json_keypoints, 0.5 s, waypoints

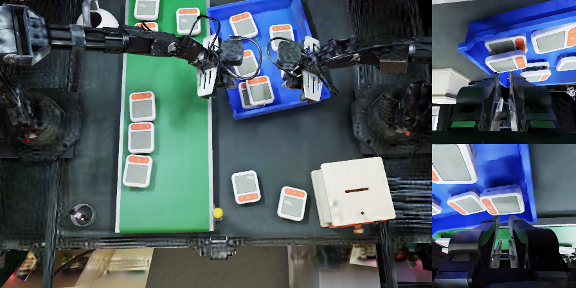R 69 -172 130, 6 53 -85, -100 9 -1, 11. L 78 -43 115, -8 -68 -73, 99 -10 -1, 10. Camera -304 11 989, 24 -1 -97, -2 -100 0
{"right": {"points": [62.1, -235.4, 231.6, 84.3, -173.4, 130.2, 53.6, -170.5, 129.9]}, "left": {"points": [87.2, 37.6, 202.9, 92.6, -45.0, 114.7, 62.7, -41.9, 115.1]}}

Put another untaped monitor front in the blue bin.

{"right": {"points": [-25.1, -113.2, 222.2, -4.0, -51.8, 120.2, -34.5, -49.4, 119.9]}, "left": {"points": [-1.6, 170.3, 211.8, 4.5, 86.4, 124.8, -25.2, 89.4, 125.0]}}
